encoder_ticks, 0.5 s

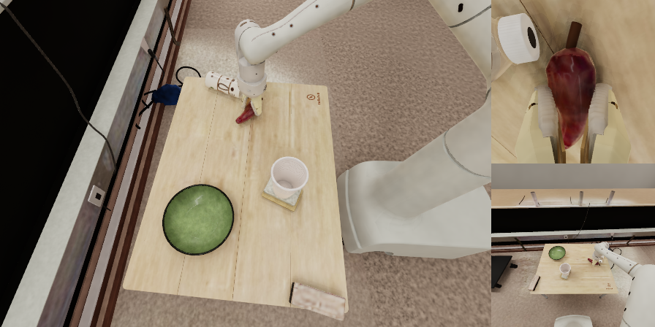R joints -28 62 58 66 -48 74 -32, 575 -256 24, 1 0 -100, -86 52 -1, 47. Camera 559 325 703, 3 -46 -89, -100 -6 0
1733,2752,2706,2800,1498,2893,1685,47

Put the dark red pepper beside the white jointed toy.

1736,2756,2704,2800,1496,2891,1687,11
